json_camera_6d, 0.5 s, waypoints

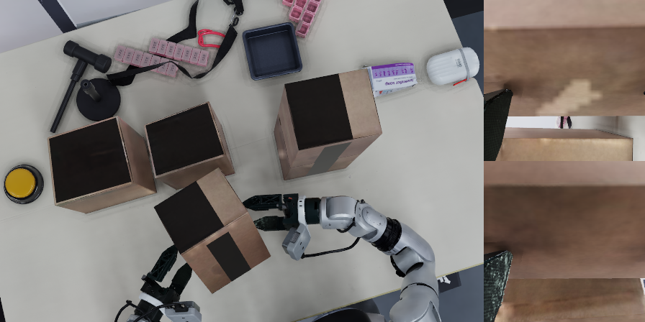R 19 101 1358, -97 7 21, -22 -49 -85, 82. L -114 182 1345, 48 -82 32, 23 47 85, 82. Camera 1547, 0 -15 -99
{"right": {"position": [0.019, 0.101, 1.358], "rotation": [-0.048, 0.871, -0.488, -0.218, -0.486, -0.846], "gripper": 0.082}, "left": {"position": [-0.114, 0.182, 1.345], "rotation": [0.844, 0.338, -0.416, 0.231, 0.470, 0.852], "gripper": 0.082}}

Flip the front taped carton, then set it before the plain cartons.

{"right": {"position": [-0.046, 0.123, 1.380], "rotation": [-0.099, 0.955, -0.281, -0.097, -0.290, -0.952], "gripper": 0.082}, "left": {"position": [-0.154, 0.182, 1.373], "rotation": [0.961, 0.222, -0.166, 0.099, 0.287, 0.953], "gripper": 0.082}}
